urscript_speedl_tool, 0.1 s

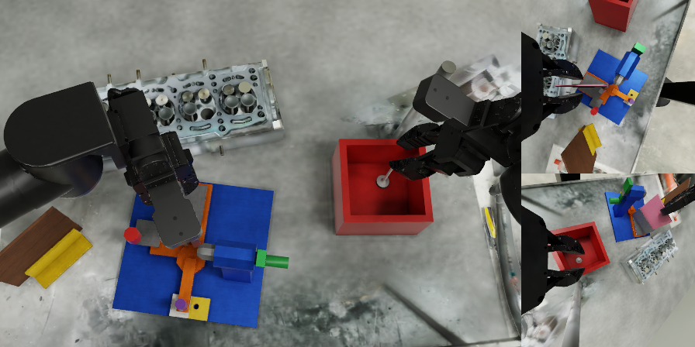R 234 845 316, -43 88 19, 39 -1 92, 33. L -140 823 248, -1 100 1, -92 0 -39, 33. Camera 993, 0 95 32, 100 0 0

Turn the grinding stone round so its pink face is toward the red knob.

speedl(in_tool([0.000, 0.000, 0.000, 0.00, 0.00, 0.00]), a=5) # right
rq_move(174) # right
speedl(in_tool([0.003, 0.002, 0.035, 0.00, 0.00, 0.00]), a=5) # left
rq_move(174) # left
